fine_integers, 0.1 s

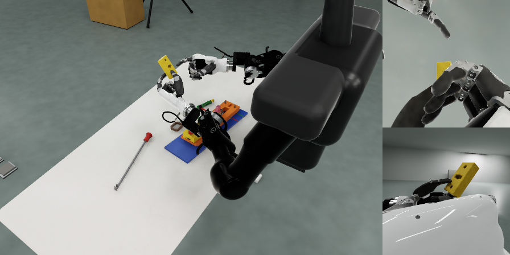R 456 2 275, 20 97 17, 98 -21 5, 87, tips -34 88 226, -23 191 198, -40 120 158, -60 125 150, -80 130 142. L 488 65 294, 53 -42 74, 85 26 -46, 19, tips 36 127 221, 32 163 207, 41 123 159, 61 128 151, 82 134 144. Camera -118 796 841, 43 -62 -65, -82 -57 0
45589,193,27455,-12030,-10279,-14796,8743,-3440,8769,22594,-2323,19112,19754,-3950,11993,15850,-6009,12493,15005,-8017,13001,14217,48766,6536,29355,-313,8016,-13517,1898,3632,12718,22118,3215,16314,20699,4091,12261,15903,6131,12766,15090,8175,13440,14439

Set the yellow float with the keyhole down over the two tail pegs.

46368,501,27967,-12052,-12700,-15389,9288,-3447,8856,22596,-2344,19064,19783,-3950,11993,15850,-6009,12493,15005,-8014,12999,14211,48767,6528,29377,-317,8018,-13507,0,3631,12709,22121,3216,16301,20697,4091,12261,15903,6131,12766,15090,8175,13440,14439
